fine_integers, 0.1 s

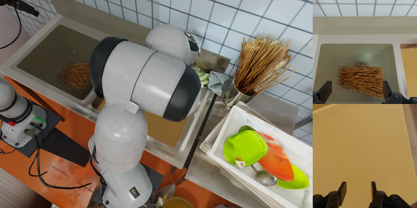R 436 -242 315, -18 20 -96, -90 36 25, 49. L 348 360 651, 48 -2 -88, -1 -100 2, 90. Camera -29 -447 1208, 39 21 -90, 47 -88 0
43563,-24183,31466,17053,-25541,-4256,4852,34827,36040,65141,30261,-23,7711,8960

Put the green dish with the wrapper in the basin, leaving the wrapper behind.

41595,-29473,37641,15658,-26377,-4637,4514,34826,36041,65145,30261,-24,7712,8960
